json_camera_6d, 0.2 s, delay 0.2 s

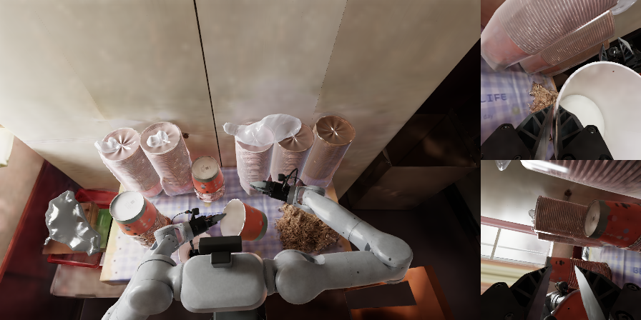R 49 102 1033, -94 -20 26, 17 38 91, 26. L -67 241 1077, 86 -29 43, 38 -19 -90, 4. Camera 1283, -1 -53 -85
{"right": {"position": [0.049, 0.102, 1.033], "rotation": [0.281, -0.904, 0.321, 0.171, 0.377, 0.911], "gripper": 0.026}, "left": {"position": [-0.067, 0.241, 1.077], "rotation": [-0.341, -0.938, 0.055, 0.384, -0.193, -0.903], "gripper": 0.004}}

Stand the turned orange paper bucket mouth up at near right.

{"right": {"position": [-0.057, 0.082, 1.075], "rotation": [0.031, -0.993, 0.113, 0.553, 0.111, 0.826], "gripper": 0.026}, "left": {"position": [-0.062, 0.277, 1.098], "rotation": [0.060, -0.993, -0.104, 0.625, 0.119, -0.772], "gripper": 0.002}}
